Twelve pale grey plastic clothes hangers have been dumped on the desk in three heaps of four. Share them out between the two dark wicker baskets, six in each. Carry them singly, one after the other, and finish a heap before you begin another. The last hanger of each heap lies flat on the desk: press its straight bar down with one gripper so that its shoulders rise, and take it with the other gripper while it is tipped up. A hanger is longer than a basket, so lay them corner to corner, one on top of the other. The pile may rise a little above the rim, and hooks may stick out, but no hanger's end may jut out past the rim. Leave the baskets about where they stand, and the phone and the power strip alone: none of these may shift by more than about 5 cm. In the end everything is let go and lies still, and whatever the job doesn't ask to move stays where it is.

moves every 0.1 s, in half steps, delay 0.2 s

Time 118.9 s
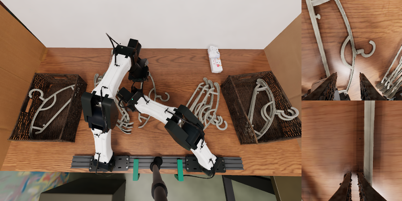C569 R478700317493595530600508499006 L489668344537593504593464491031

R536494508
R533494508
R536492508
R536492508
R536492508
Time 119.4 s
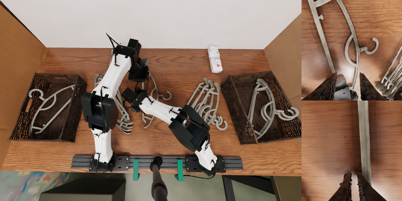C569 R482700317493595530600507500006 L489668344537593504593464491031

R530492509
R526492508
R520492509
R518492510
R516492509
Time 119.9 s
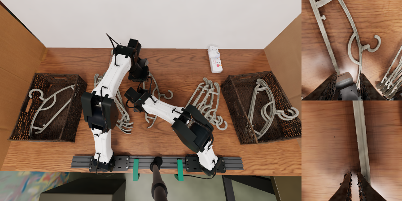C569 R485700316493595530600507500006 L489668344537593504593464491031

R516492509
R513492509
R507492505
R502492501
R498492499
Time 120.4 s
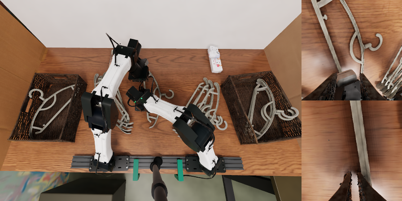C569 R487700318494595529600507499006 L489668344537593504593464491031

R497492501
R497492501
R497494501
R496494502
R496496502
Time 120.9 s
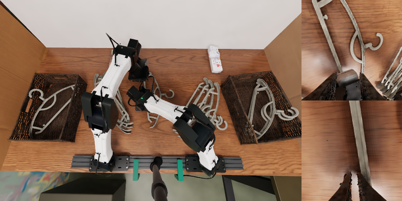C569 R487699318494595529600507499006 L489668344537593504593464491031

hold
R497498501
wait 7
R494484501503500499500
R491470499
R497452501512500494500
R502440504521500490500
R513442499531498483500
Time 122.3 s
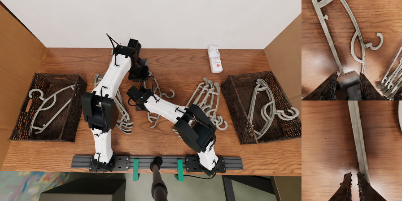C569 R488698317495596528600505499006 L489668344537593504593464491031

R522452493538498477500
R538478487538500470500
R545500487537502467500
R538514495529502472500 L495504489500496500500
R532518500523504477500 L494508481500492500500
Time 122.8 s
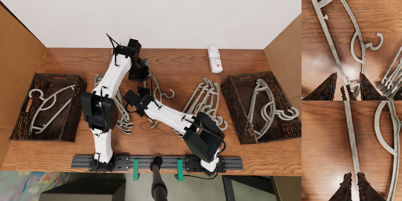C569 R492687315505588547600493502006 L489668344537593504593464491031

R523516502517504485500 L492502473498490499500
R517514500512502489500 L495486482501492498500
R509516497508502491500 L497480486503492499500
R502518497506502495500 L496486488503494499500
R498522496505502496500 L496490485503492499500
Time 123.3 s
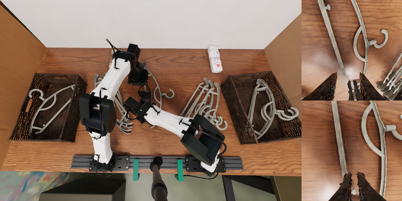C569 R495689315512583555599485501006 L488671340536593504593464494031

R499528494 L497492483503492499500
R500532493502502494500 L496490485503494499500
R503532492502502494500 L500486490
R504534491500502493500 L501486496
R506534492500502493500 L501486498
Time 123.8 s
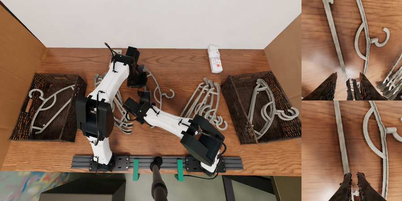C569 R494689316511581558599486501006 L487672337536593505593464498031

R508534491500502493500 L500486500
R508534491498502492500 L502486501
R508534491498502492500 L502486501
R506530495497502493500 L502488501
R506524495 L502492501
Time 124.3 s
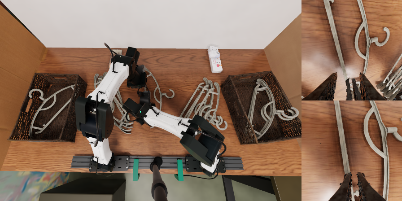C569 R494690315512581558599485500006 L487671337536593505593464498031

R504514498
R500504500
hold
hold
hold
